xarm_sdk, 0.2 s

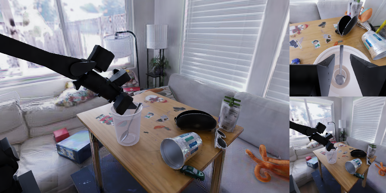R 397 -38 145, 72 -26 -65, -33 -94 0, 31. Camera 60 -449 402, 64 66 -39, 71 -70 -1
arm.set_servo_cartesian([397.0, -38.0, 145.4, 179.6, -49.5, -19.2])
arm.set_gripper_position(303)

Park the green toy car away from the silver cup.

arm.set_servo_cartesian([397.1, -38.0, 156.4, 179.6, -49.5, -19.2])
arm.set_gripper_position(428)
